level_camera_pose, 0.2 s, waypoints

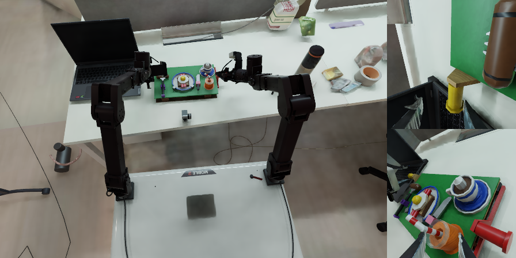R 115 776 697, -75 42 51, 65 58 49, 34. L -244 811 769, -7 65 76, 6 76 -64, 45. Camera 886, -1 89 46, 100 2 0
R529694424425542551565558549034 L439703442493565576506576436045

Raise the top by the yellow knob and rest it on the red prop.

R529692425429540558566567533035
